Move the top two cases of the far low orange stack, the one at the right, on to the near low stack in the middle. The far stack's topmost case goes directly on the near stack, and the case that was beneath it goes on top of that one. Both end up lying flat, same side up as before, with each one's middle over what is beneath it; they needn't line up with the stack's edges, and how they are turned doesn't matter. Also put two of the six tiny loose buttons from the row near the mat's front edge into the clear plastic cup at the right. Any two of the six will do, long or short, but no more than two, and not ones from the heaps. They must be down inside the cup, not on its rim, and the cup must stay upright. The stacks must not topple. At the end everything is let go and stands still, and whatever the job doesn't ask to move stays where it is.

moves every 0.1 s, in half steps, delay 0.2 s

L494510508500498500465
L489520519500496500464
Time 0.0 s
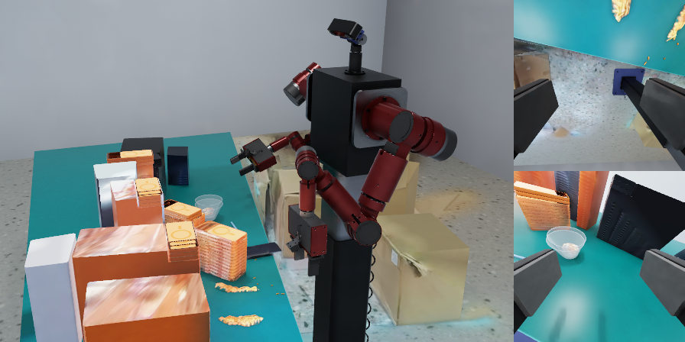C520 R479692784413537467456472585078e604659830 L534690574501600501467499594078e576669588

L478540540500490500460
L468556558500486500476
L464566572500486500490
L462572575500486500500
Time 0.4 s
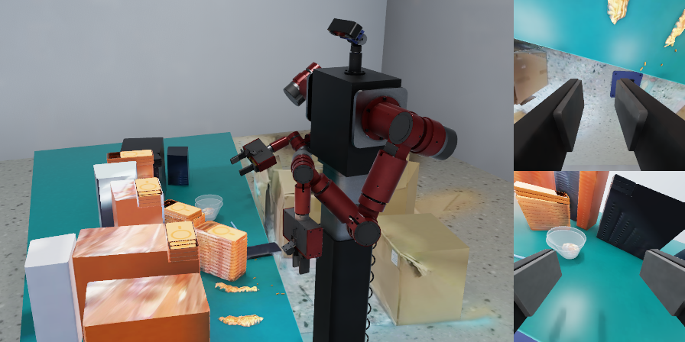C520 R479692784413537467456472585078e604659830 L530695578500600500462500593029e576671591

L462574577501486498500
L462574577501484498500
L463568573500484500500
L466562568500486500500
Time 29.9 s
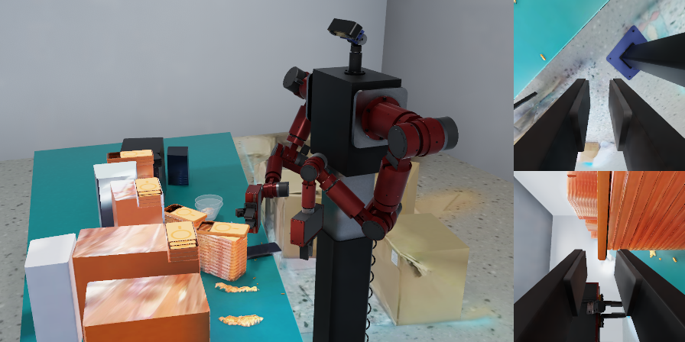C520 R493695654484499401499600499027e526678786 L540713628499600499551501586017e593683623

R426526592501530498500
R423524595501530498500
R426524594501530498500
R427524590500530500505
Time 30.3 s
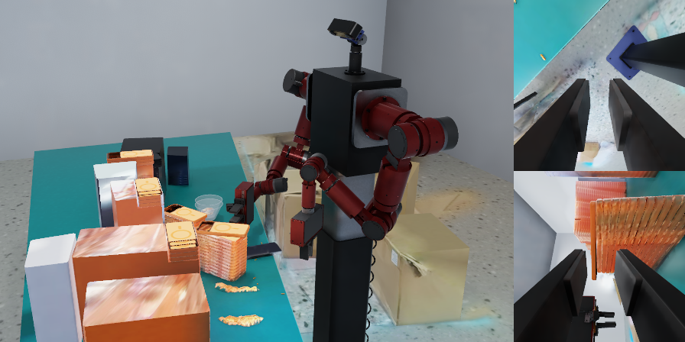C520 R478699675463500407500600500027e537683798 L540713628499600499551501586017e593683623

R431522586500528500505
R452516560501520498500
R470510537500512500500
R486504518
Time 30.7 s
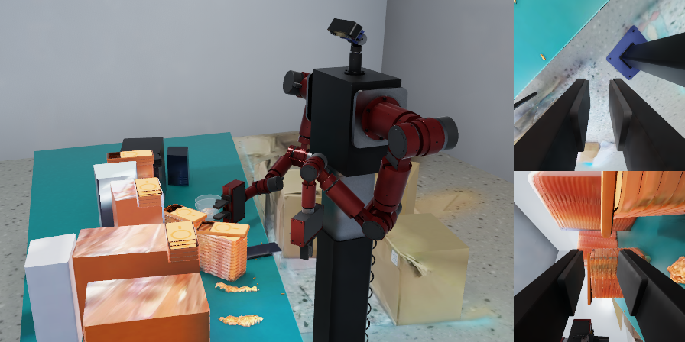C520 R463703693445500416500600500032e544685802 L540713628499600499551501586017e593683623

R496504505
hold
hold
hold
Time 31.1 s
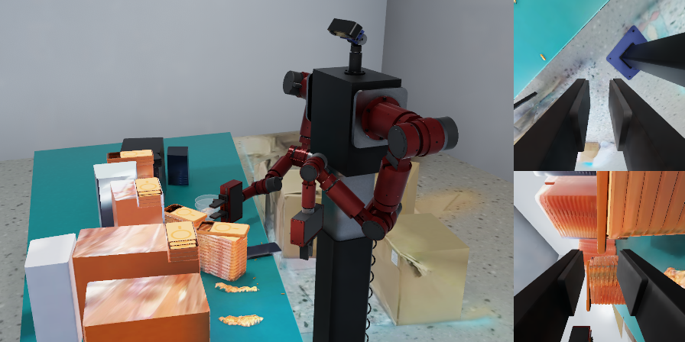C520 R460704696442500418500600500032e545685803 L540713628499600499551501586017e593683623

hold
R491498490
R482498477
R475494463
R471494457
R476494465
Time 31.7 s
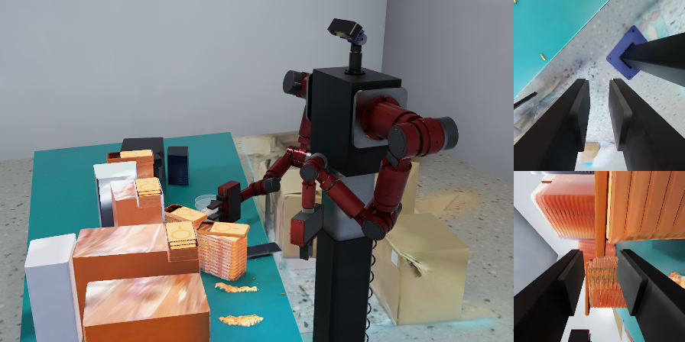C520 R458705694442500419500600501032e542684800 L540713628499600499551501586017e593683623

R485496476
R494498489498500499469
R500498496498500499469
R500500500501500498485
